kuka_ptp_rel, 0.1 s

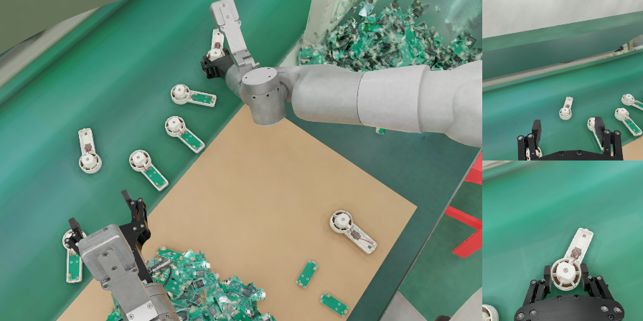R joints 52 2 -77 -29 86 -2 -38, 678 -148 22, 79 -21 -58, -26 -97 0, 38. L joints 20 14 1 -120 -11 23 -4, 467 219 215, 96 -15 -24, -16 -99 -2, 71. Camera 219 182 804, 29 -25 -92, -65 -76 0

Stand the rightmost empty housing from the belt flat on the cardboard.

R: PTP_REL {A1 0.04, A2 0.13, A3 0.02, A4 -0.10, A5 0.01, A6 0.05, A7 0.00}
R: GRIP(27.8)
